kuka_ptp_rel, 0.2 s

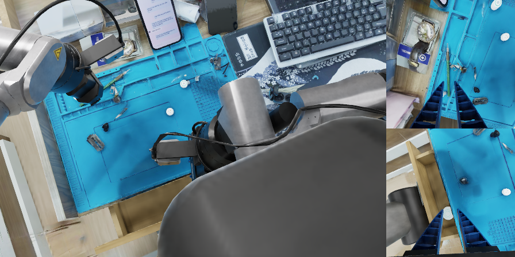R joints -38 -42 64 -122 133 -72 99, 202 -12 60, -3 36 -93, 94 -30 -14, 30. L joints -71 38 -75 -63 -93 -60 -52, 456 118 58, 6 -20 -98, -97 -25 0, 21. Camera 140 16 884, 17 -7 -98, -40 -92 0

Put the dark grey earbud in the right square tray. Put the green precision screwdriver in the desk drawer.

R: PTP_REL {A1 -6.48, A2 1.99, A3 1.86, A4 7.44, A5 -7.89, A6 2.88, A7 -16.72}
R: GRIP(29.1)
L: GRIP(19.8)
